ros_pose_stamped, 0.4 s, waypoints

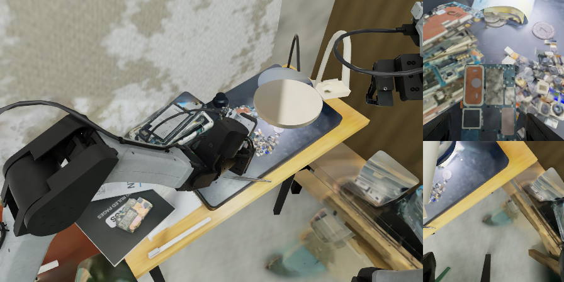R 273 -359 304, 48 -2 -88, -2 -100 1, 98. L 384 -119 40, 71 -42 -56, -55 -84 -6, 58. Camera -92 -32 658, 62 -2 -78, -4 -100 0
right_pose: {position: {x: 0.2732, y: -0.3593, z: 0.3041}, orientation: {x: 0.969, y: -0.009, z: 0.247, w: 0.006}}
right_gripper: {position: 0.0982}
left_pose: {position: {x: 0.3844, y: -0.1195, z: 0.0402}, orientation: {x: 0.842, y: -0.265, z: 0.457, w: 0.108}}
left_gripper: {position: 0.0580}

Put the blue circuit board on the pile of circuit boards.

right_pose: {position: {x: 0.2732, y: -0.3592, z: 0.3043}, orientation: {x: 0.969, y: -0.009, z: 0.247, w: 0.006}}
left_pose: {position: {x: 0.3845, y: -0.1194, z: 0.0370}, orientation: {x: 0.843, y: -0.263, z: 0.457, w: 0.106}}
left_gripper: {position: 0.0178}
